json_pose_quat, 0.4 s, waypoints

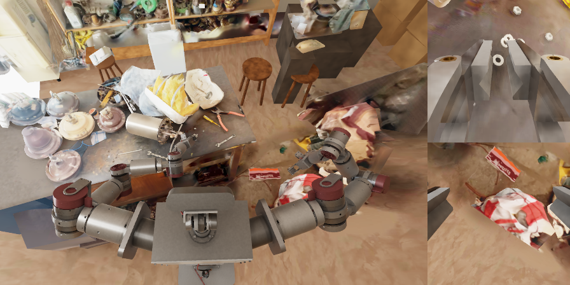R 310 -474 137, 29 -2 -96, 62 -76 21, 82. L 540 76 26, 68 -16 -72, 18 -91 37, 12. Camera -152 -17 1213, 48 -3 -87, -3 -100 2
{"right": {"position": [0.310, -0.474, 0.137], "rotation": [0.060, 0.928, 0.343, 0.136], "gripper": 0.082}, "left": {"position": [0.540, 0.076, 0.026], "rotation": [0.144, 0.914, 0.154, 0.346], "gripper": 0.012}}

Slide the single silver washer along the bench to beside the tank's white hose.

{"left": {"position": [0.545, 0.063, 0.021], "gripper": 0.000}}
